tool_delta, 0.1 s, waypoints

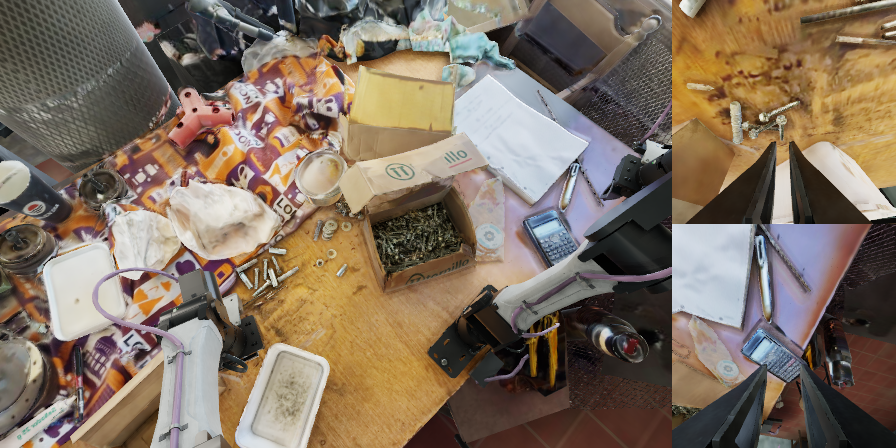R 545 652 294, 2 100 4, 88 0 -47, 33. L -178 761 15, 12 98 -14, 91 -5 42, 13. Camera 794, 0 94 35, 100 0 0

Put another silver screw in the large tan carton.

R499500500500499500501 L498499512501496502499
